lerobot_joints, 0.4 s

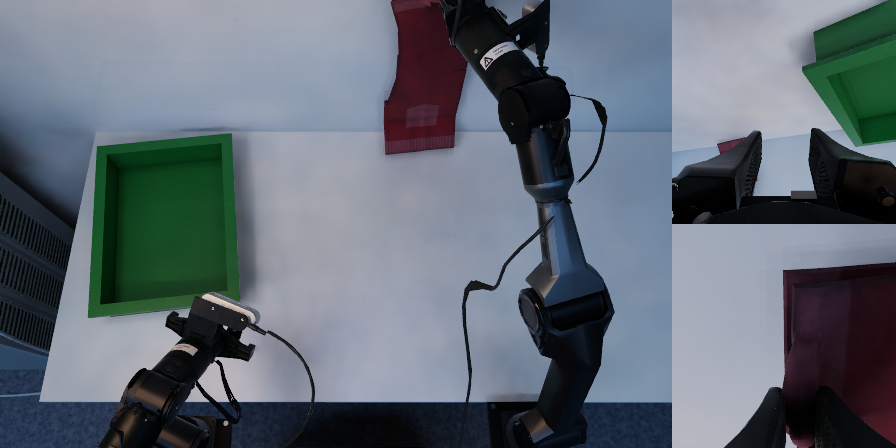R joints 15 115 -141 7 39 67, 562 -121 487, 92 35 -17, -5 -34 -94, 12. L joints -24 37 -23 0 36 -1, 190 215 177, 62 -26 -74, 39 92 0, 33. Camera 7 42 1063, 36 -1 -93, -2 -100 0
{"right_j1.pos": 15.0, "right_j2.pos": 115.0, "right_j3.pos": -140.9, "right_j4.pos": 6.6, "right_j5.pos": 38.5, "right_j6.pos": 66.7, "right_grip.pos": 12, "left_j1.pos": -23.7, "left_j2.pos": 36.8, "left_j3.pos": -22.8, "left_j4.pos": 0.1, "left_j5.pos": 35.6, "left_j6.pos": -0.8, "left_grip.pos": 33}

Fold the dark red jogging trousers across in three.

{"right_j1.pos": 15.0, "right_j2.pos": 116.9, "right_j3.pos": -147.2, "right_j4.pos": 8.2, "right_j5.pos": 34.4, "right_j6.pos": 63.4, "right_grip.pos": 0, "left_j1.pos": -20.1, "left_j2.pos": 30.8, "left_j3.pos": -19.9, "left_j4.pos": -0.8, "left_j5.pos": 35.6, "left_j6.pos": 0.5, "left_grip.pos": 34}
